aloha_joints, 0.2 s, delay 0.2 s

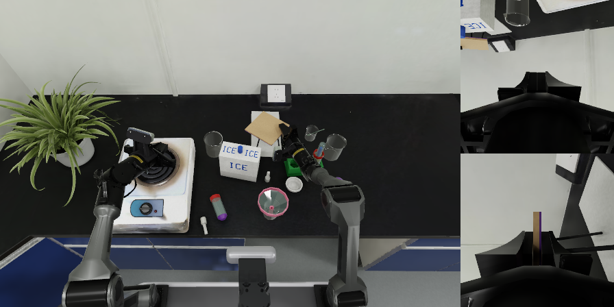R joints 5 133 -81 -24 -48 -73, 607 -177 137, 92 38 -2, -1 -1 -100, 8. L joints 4 77 -68 -38 35 46, 398 245 301, 81 -31 -50, 35 94 0, 0. Camera -117 17 998, 57 1 -82, 0 -100 -2
[0.067, 1.339, -1.180, -0.672, 0.615, 0.800, 0.00, 0.094, 2.313, -1.411, -0.417, -0.833, -1.272, 0.09]

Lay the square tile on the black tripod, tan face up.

[0.067, 1.339, -1.180, -0.672, 0.615, 0.800, 0.00, 0.094, 2.323, -1.408, -0.406, -0.851, -1.280, 0.00]
